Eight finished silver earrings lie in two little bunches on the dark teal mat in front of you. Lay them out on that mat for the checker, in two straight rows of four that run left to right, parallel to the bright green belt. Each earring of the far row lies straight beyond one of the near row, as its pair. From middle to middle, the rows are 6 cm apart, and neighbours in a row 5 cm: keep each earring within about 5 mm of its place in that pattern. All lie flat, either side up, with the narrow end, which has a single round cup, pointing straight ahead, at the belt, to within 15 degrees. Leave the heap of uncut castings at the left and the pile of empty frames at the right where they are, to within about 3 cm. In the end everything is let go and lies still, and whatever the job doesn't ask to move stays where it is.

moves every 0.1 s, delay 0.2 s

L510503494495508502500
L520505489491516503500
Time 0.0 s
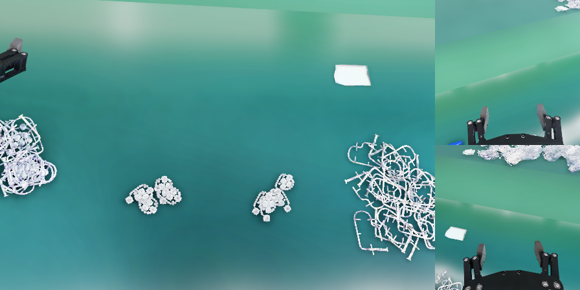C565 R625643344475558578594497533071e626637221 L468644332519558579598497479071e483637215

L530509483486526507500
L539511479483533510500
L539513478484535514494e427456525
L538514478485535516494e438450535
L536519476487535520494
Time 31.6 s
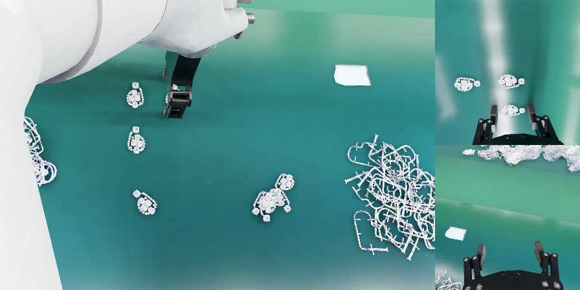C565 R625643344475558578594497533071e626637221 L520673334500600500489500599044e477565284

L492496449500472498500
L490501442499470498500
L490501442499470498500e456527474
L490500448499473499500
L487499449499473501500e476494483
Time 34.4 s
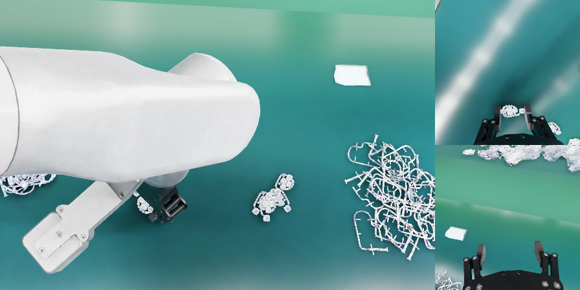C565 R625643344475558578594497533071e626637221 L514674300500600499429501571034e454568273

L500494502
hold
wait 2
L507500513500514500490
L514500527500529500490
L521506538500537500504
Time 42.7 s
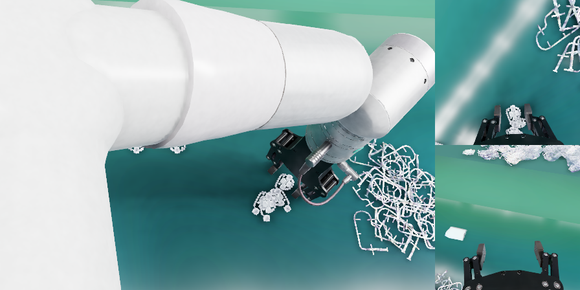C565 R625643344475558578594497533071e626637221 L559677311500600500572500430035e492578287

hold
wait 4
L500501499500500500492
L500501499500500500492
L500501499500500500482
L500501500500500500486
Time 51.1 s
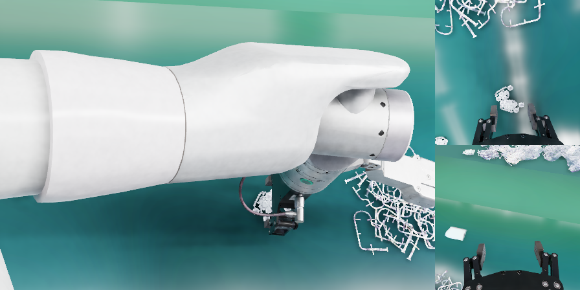C565 R625643344475558578594497533071e626637221 L552673302508600503496503400045e474586281

L500507499500500500495
L500505499500500500495e503493503
L500502499500500500483e502491503
L498500502500501501486
L499500501500500500491
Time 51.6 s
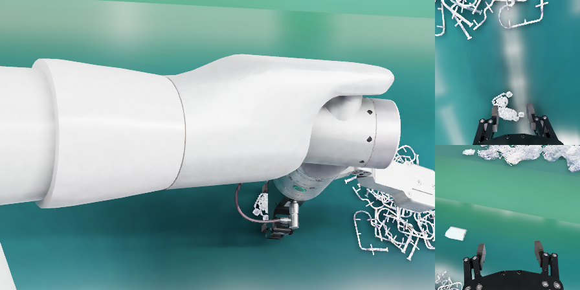C565 R625643344475558578594497533071e626637221 L552676301508600502496503400036e474587281

L499500501500500500494
L499500499500500500494
L500500499500500500493
L500495500
L500491500500500500504
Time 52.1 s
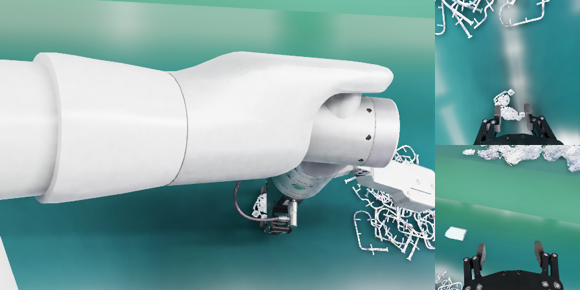C565 R625643344475558578594497533071e626637221 L552676301508600502496503400034e475585282

L500481501
L500474502
L501482503501500500490e500483504
L501493502e501490502
L499499502501501500504
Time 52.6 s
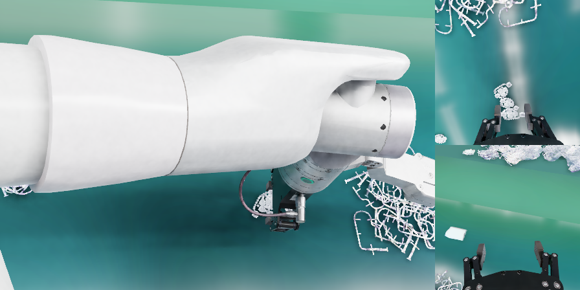C565 R625643344475558578594497533071e626637221 L552668301508600502496502400034e474581282

hold
hold
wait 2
L498500503500512501500
L495500506500525501500
L489498515501539502500
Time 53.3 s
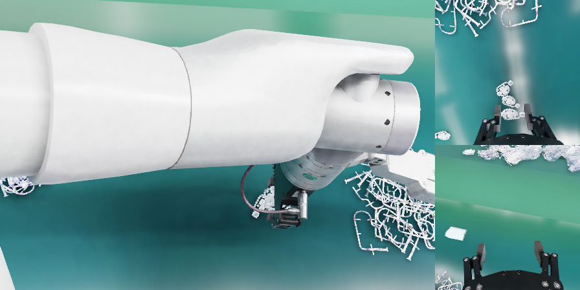C565 R625643344475558578594497533071e626637221 L552668301509600501492502400034e474577283

L487499517501549503500
L485499519503552503500
L486500517502552502500e507490501
L487500516501551502500e504499501
L490501515501551501500
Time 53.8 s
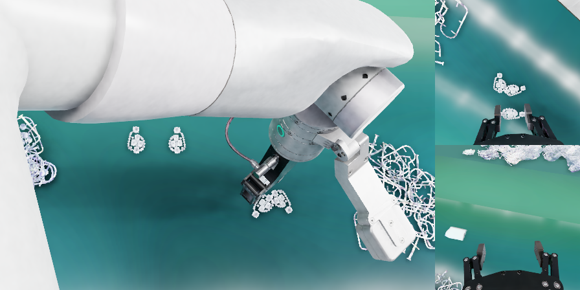C565 R625643344475558578594497533071e626637221 L547668307505600497421502439034e481561286

L489503513501551501500
L489502515502551501500
L489504515502551500500e496513500
L489505514501551500500e490522500
L491508510499550499500
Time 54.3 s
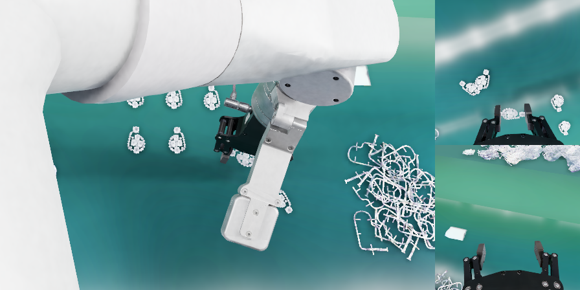C565 R625643344475558578594497533071e626637221 L541669315500600498405500533034e483560286

L491509510500552499500
L489511510500553500500
L484513511500557501500
L481511509499552503500e518474502
L478508505498545506500e515480502
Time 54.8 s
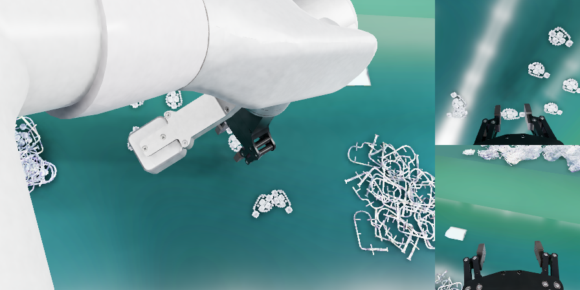C565 R625643344475558578594497533071e626637221 L540672321504600502449500586034e480567286

L480508501498527506500e507493501
L491508500499507503500
L500506499
L500503498
hold
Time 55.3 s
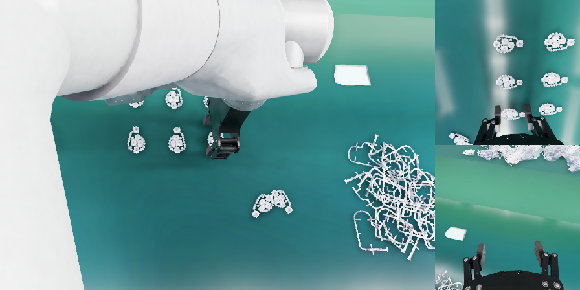C565 R625643344475558578594497533071e626637221 L534676323500600500491500600034e484562287

hold
L500502499
L501503499
L501503499500500500514
L501502499500501500511e495507500
L500501499500500500507e494507499
L501500498
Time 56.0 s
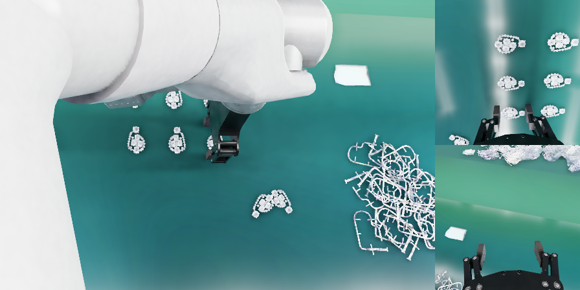C565 R625643344475558578594497533071e626637221 L534677323499600500492500600040e484563287

L501493499
L501487499
L508484492500493500500
L516483481500486499500
L528491466500478499492
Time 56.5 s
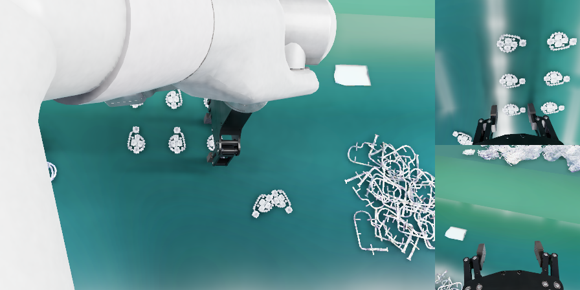C565 R625643344475558578594497533071e626637221 L535673321499600500487500599044e482565286

L534498457500472499492
L533501455498474499491
L528499459499475501495
L518499468499482502500e517489504
L508499480499490502500e513487503
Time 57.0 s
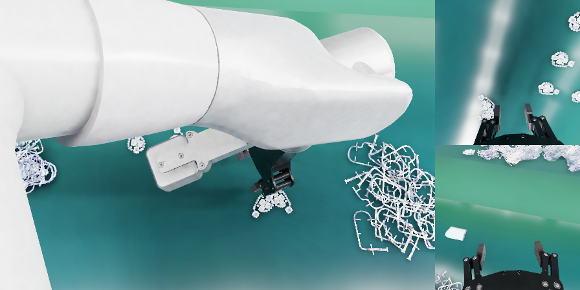C565 R625643344475558578594497533071e626637221 L547671310502600501456500590035e480572286

L499498497
L499499502
hold
hold
L499503500500496500500
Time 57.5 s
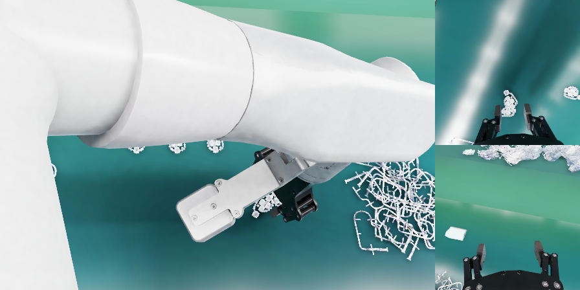C565 R625643344475558578594497533071e626637221 L551671303500600500445500584033e484570287

L499507499500492500500
L499509498500491501500
L500510497500490501500e506499501
L500511498500494500500e505501501
L499511501
L500508501500500500494
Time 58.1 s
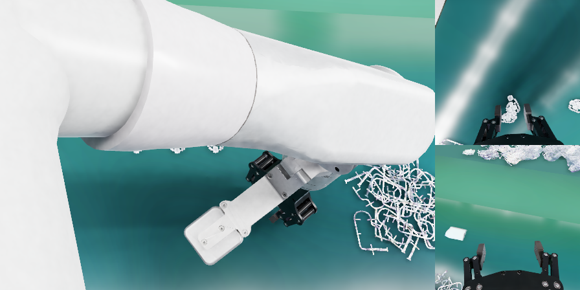C565 R625643344475558578594497533071e626637221 L551675302500600500434500575033e485570287

L500506499500500500494
L500503499500500500483
L500502499500500500486
L501501499500500500491
L500501499499500500494
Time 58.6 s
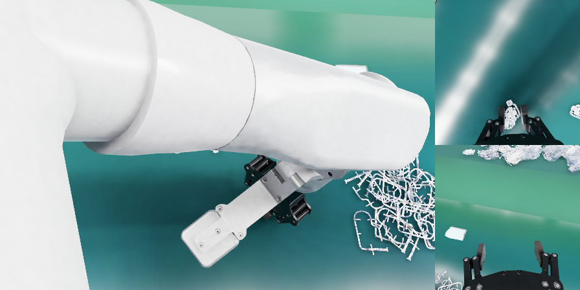C565 R625643344475558578594497533071e626637221 L550677303500600501434500575021e486571287

L500501499499500500494
L500501499500500500494
L500495499500500500504
L500489499
L501478501
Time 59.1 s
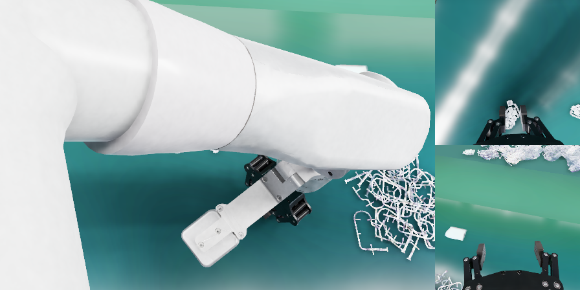C565 R625643344475558578594497533071e626637221 L550677302500600500434500575021e485570287

L501469502
L501479503
L500492504
hold
hold
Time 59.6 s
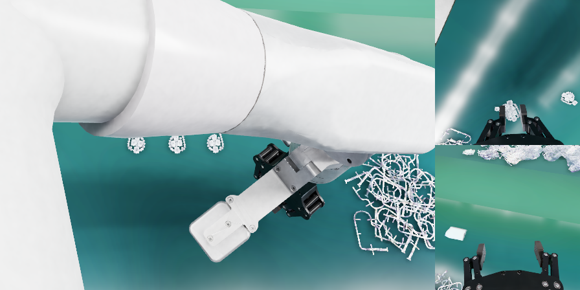C565 R625643344475558578594497533071e626637221 L550668302500600500434500575021e484565287

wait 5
L500499504500488500500
L500500508500476500500
L498501515501462500500
L498501518500451500500
L496500519500448501500e495514499
L498501518500448501500e495517499
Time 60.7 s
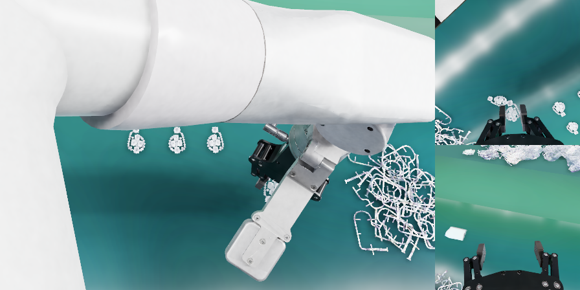C565 R625643344475558578594497533071e626637221 L550668307500600500405500530021e484565287

L500503515499448499500
L499502516499448500500
L498503515499448500500
L499503516500448500500
L500503515500448500500
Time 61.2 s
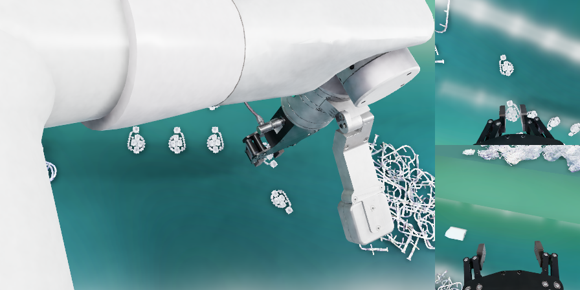C565 R625643344475558578594497533071e626637221 L549668316500600500417500445021e483571286

L501504515499448499500
L501505515499449499500
L500506515499448499500
L501507513499448499500
L501508512498448499500
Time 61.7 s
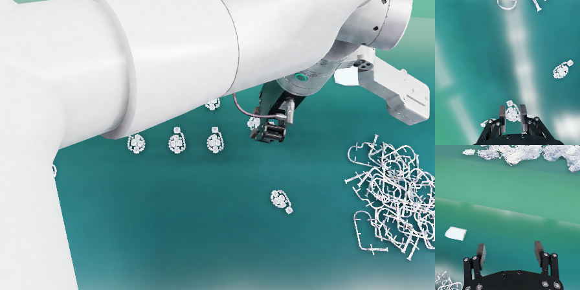C565 R625643344475558578594497533071e626637221 L547669326499600501499501400021e484579286

L495507522500439503500e525470508
L488508529500424505500e525479505
L484510529498416506500e525490503
L479512528496410507500e519517498
L474512523494414509500e515532494
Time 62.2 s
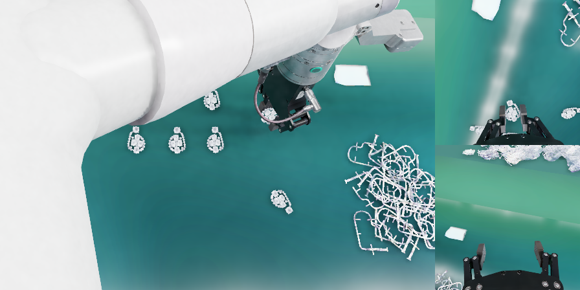C565 R625643344475558578594497533071e626637221 L553671331508600502547498412021e489579286

L470514513490421510500e514541491
L467517498487436510500e512540491
L468520486485452509500e511535491
L475518481486468507500e508525493
L488512484490485504500e506514496
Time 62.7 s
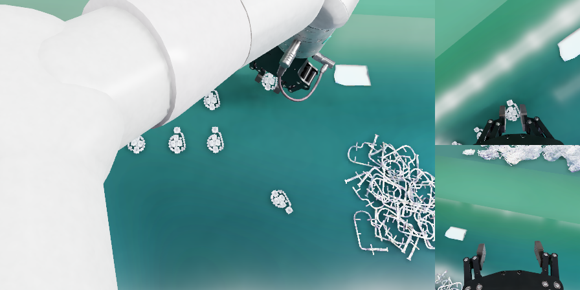C565 R625643344475558578594497533071e626637221 L551673343505599510591499459021e492585286

L500505494497497501500
L502501498
L501501498
L501501497
L501502497
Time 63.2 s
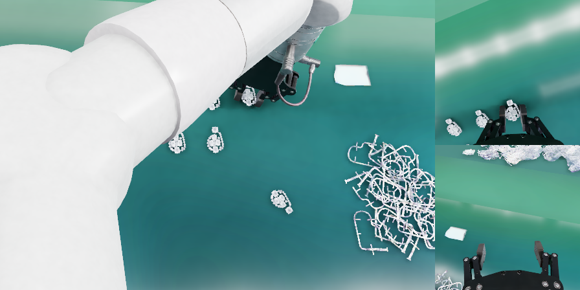C565 R625643344475558578594497533071e626637221 L546676339499600500598501478021e494590284

L500502498
L500501499
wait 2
L500501499
L500502499
L500502499500500500514
L500501500500500500511
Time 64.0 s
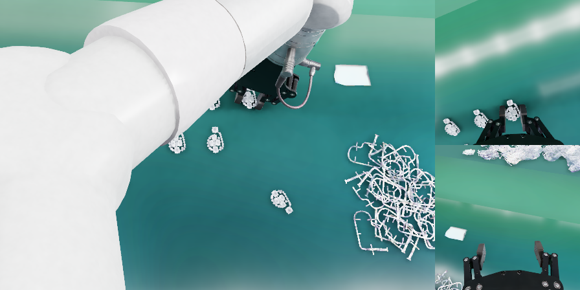C565 R625643344475558578594497533071e626637221 L547677338500600500598500478021e494590284

L500500500500500500507
hold
L500494500
L500487500
L494482498500513500500
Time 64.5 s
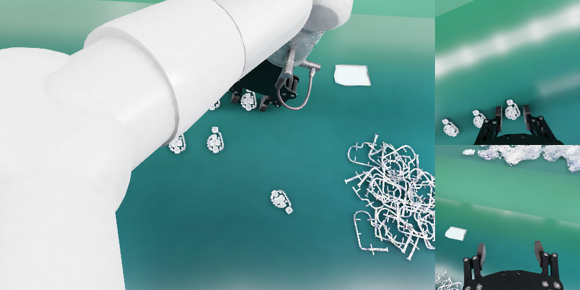C565 R625643344475558578594497533071e626637221 L547677337500600499598500478031e492590284

L489481494500526499500
L482488489501541499500
L479495484501552500500
L470497478500565502500e486427508
L462499469499577504500e490422505
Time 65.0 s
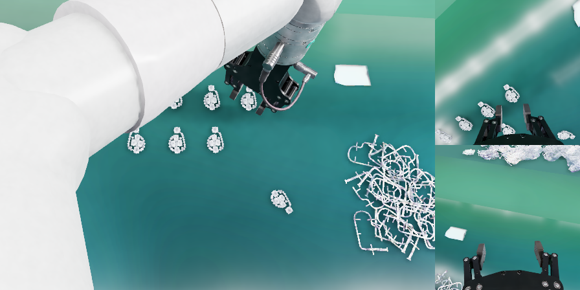C565 R625643344475558578594497533071e626637221 L545671335503600501585498447031e487584285

L458499460497590507506e492422501
L451500450495602510506e491428498
L448501442494610514505e492438496
L446502437495613518500e491451495
L452503439496611519500e492465495
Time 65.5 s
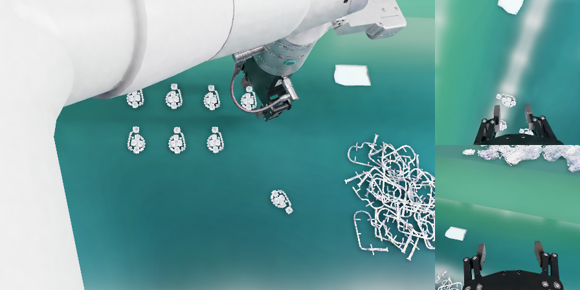C565 R625643344475558578594497533071e626637221 L547670334512599510522508403037e484566287

L463502446498604517500e494478496
L479501456499595513500e499489498
L496500466500583508500
L514499476500568504505
L523498481500558501505e510511503
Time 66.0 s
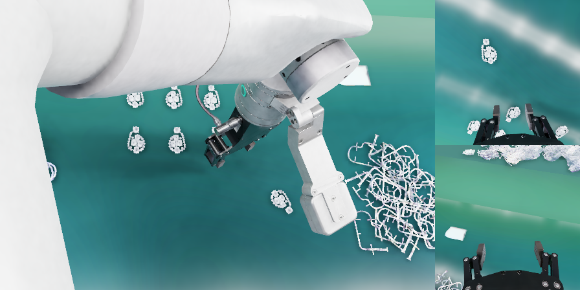C565 R625643344475558578594497533071e626637221 L539671315502600500409502458037e483557286

L528499484501555500505e506520504
L533501480499553499500
L530500482499545499500
L524499487499536500500e510518502
L513500493499518500500e502516501
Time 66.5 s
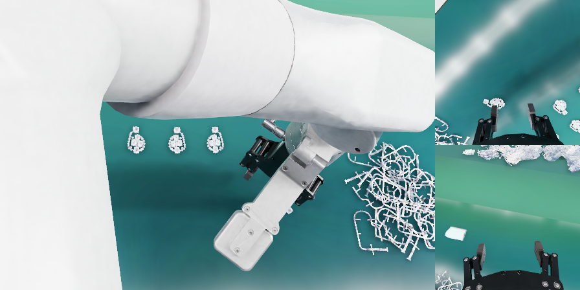C565 R625643344475558578594497533071e626637221 L552671306500600501420499561044e490560287

L508501495499503499500
hold
hold
hold
hold
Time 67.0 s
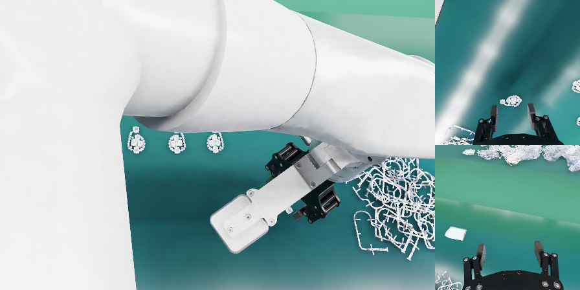C565 R625643344475558578594497533071e626637221 L556671304500600500437500578044e493564288

L501509500
L501518500500501500500
L500517497
L499512498
L500507500e496512500
L500505499e495511500
L501502498499500499483
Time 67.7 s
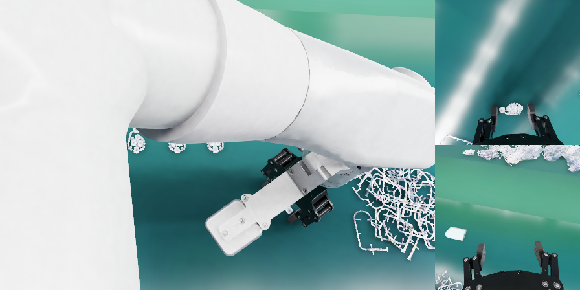C565 R625643344475558578594497533071e626637221 L557676304500600501438499578044e494568288

L500500499500500500483
L499500500500500500489
L500500499500500500493
L500500499500500500493
L500500499500500500493
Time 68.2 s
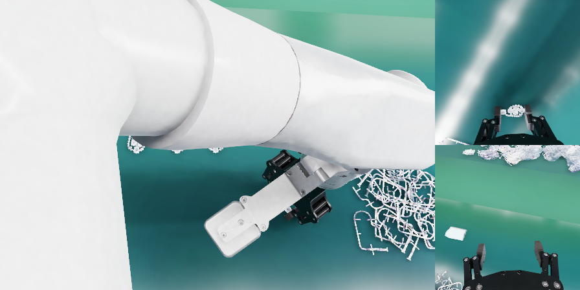C565 R625643344475558578594497533071e626637221 L557677304500600500437500578034e493570288

L500495500
L500489500
L500478502
L500470502
L500480503
L500493503
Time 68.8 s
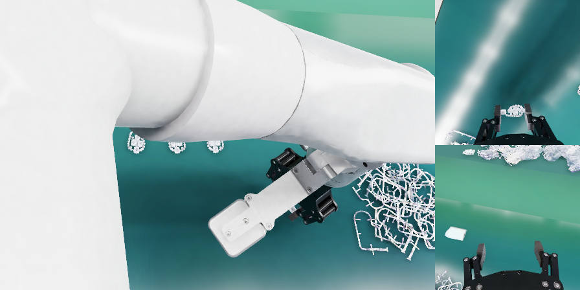C565 R625643344475558578594497533071e626637221 L557672303500600500437500578034e492567288

hold
hold
L498499504500488500490
L496499507500476500490
L494500514501463500504
L493500517500453501500e489512500
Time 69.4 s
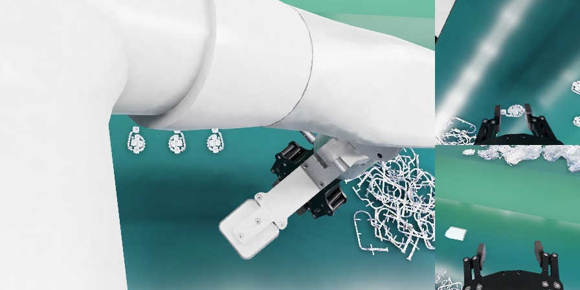C565 R625643344475558578594497533071e626637221 L557668304501600499428501570034e491564288

L491500518500449501490e487517499
L495502513499449499490
L494502514500450500504
L494502514500449500500
L494504514500449500500
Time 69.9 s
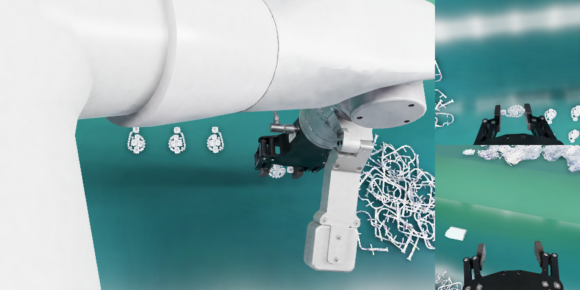C565 R625643344475558578594497533071e626637221 L553668312500600500401500489034e487568287

L494505514500449500490
L494507513499450499490
L495509514499450499504
L495511512500454500500
L497512509500460500500
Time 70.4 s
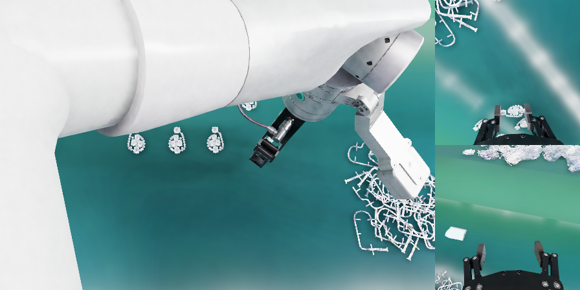C565 R625643344475558578594497533071e626637221 L549671320500600500460500408034e484576286

L498510505499472499490
L499508503499482499490
L500507501499491499504
L501508499
L501505499500500500490
